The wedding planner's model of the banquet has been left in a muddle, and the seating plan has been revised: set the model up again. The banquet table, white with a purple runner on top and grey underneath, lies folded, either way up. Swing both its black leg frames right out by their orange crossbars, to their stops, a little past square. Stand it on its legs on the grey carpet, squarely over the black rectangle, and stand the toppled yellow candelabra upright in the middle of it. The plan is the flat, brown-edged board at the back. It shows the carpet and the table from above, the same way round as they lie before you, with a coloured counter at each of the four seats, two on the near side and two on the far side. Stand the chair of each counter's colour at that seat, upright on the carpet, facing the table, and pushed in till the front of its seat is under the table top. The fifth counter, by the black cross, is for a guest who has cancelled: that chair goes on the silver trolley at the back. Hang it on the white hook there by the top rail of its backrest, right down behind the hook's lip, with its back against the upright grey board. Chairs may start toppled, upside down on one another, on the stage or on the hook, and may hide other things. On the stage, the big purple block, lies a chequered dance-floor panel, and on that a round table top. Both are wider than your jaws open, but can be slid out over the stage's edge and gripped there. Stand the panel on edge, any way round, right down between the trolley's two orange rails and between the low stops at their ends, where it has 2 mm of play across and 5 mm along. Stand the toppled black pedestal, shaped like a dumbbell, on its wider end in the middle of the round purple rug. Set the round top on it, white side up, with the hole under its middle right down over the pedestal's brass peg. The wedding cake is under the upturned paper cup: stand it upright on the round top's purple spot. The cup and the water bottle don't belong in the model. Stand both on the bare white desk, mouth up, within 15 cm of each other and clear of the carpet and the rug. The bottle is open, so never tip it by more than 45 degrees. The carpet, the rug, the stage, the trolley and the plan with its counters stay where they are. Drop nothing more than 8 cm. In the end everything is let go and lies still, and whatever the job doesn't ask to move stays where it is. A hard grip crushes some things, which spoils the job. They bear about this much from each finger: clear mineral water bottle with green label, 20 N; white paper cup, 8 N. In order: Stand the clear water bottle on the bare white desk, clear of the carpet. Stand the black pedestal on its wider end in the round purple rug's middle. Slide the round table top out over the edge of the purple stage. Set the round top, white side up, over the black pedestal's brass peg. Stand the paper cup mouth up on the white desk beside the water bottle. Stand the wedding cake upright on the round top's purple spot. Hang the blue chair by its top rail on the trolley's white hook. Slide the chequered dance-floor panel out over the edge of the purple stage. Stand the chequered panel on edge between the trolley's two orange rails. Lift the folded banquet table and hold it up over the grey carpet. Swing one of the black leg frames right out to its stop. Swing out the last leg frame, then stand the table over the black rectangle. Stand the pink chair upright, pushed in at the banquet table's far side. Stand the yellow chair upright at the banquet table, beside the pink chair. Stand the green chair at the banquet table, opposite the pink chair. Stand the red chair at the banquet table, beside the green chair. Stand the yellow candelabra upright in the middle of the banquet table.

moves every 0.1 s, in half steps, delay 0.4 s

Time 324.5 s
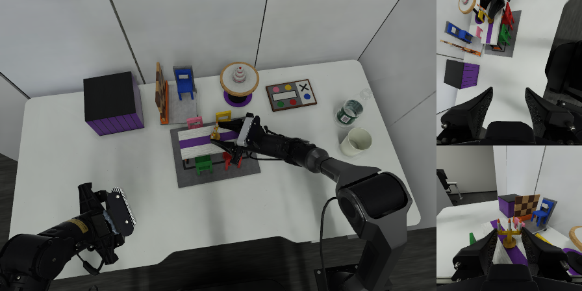C569 R498681329408521533534501594046 L446661272515589543534536413064

hold
hold
R500500500500500500518
R500500500500500500518
R500500500500500500512
